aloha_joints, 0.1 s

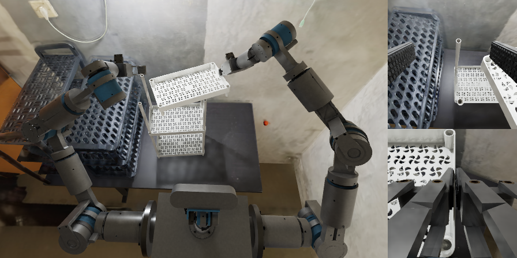R joints 50 94 -21 -39 126 81 21, 586 -74 621, 56 21 -80, 36 -93 1, 2. L joints -46 70 -15 -79 -87 109 -63, 536 288 676, 70 7 -71, 10 -100 0, 91. Camera -105 6 1318, 52 3 -86, 3 -100 -2
[-0.800, 1.221, -0.254, -1.387, -1.513, 1.898, -1.102, 0.98, 0.873, 1.640, -0.372, -0.682, 2.203, 1.406, 0.371, 0.02]

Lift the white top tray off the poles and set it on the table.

[-0.800, 1.221, -0.254, -1.387, -1.513, 1.898, -1.102, 1.00, 0.822, 1.452, -0.296, -0.772, 2.204, 1.402, 0.174, 0.00]
